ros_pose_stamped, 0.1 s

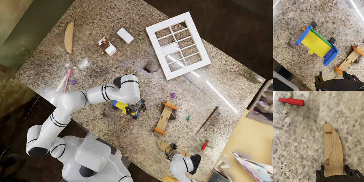R 195 -339 24, 1 0 -100, -100 -8 -1, 58. L 298 -59 231, -18 -18 -97, 68 -73 1, 61. Camera 292 -54 1163, 10 5 -99, 48 -88 1
right_pose: {position: {x: 0.1950, y: -0.3388, z: 0.0241}, orientation: {x: -0.736, y: 0.677, z: -0.003, w: 0.001}}
right_gripper: {position: 0.0584}
left_pose: {position: {x: 0.2981, y: -0.0590, z: 0.2308}, orientation: {x: 0.923, y: 0.362, z: -0.119, w: 0.053}}
left_gripper: {position: 0.0613}

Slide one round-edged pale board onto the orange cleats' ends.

right_pose: {position: {x: 0.1951, y: -0.3386, z: 0.0172}, orientation: {x: -0.735, y: 0.678, z: -0.002, w: 0.001}}
right_gripper: {position: 0.0592}
left_pose: {position: {x: 0.2981, y: -0.0589, z: 0.2307}, orientation: {x: 0.923, y: 0.362, z: -0.119, w: 0.052}}
left_gripper: {position: 0.0620}
